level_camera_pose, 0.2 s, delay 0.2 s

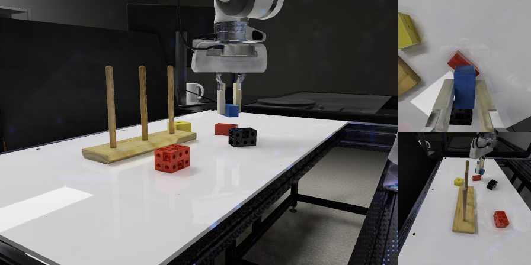R 81 117 908, 0 100 0, 95 0 31, 29. Camera 190, 0 20 98, 100 0 0
R520529477500600500595500531029

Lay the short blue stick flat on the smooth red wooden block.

R519532480500600500595499533000
